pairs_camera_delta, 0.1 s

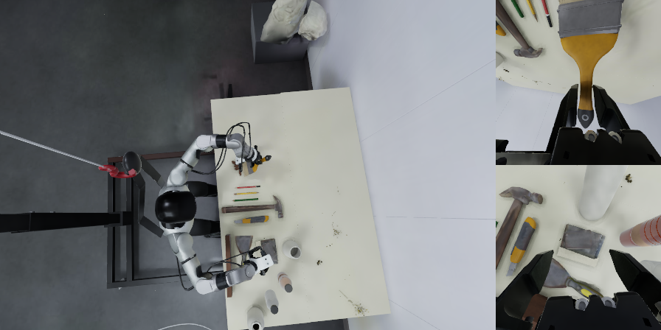R 71 425 1184, 50 -7 86, 41 90 -16, 82. L 61 -21 1232, 51 26 82, -4 -94 33, 21. Camera 1360, 1 -19 -98

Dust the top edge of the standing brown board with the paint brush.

R: position x=+0 y=+0 z=+0 rotation rx=-0.1 ry=+0.0 rz=+0.0 grip=+1 | L: position x=-1 y=+4 z=-2 rotation rx=-1.0 ry=+0.0 rz=+0.9 grip=-21
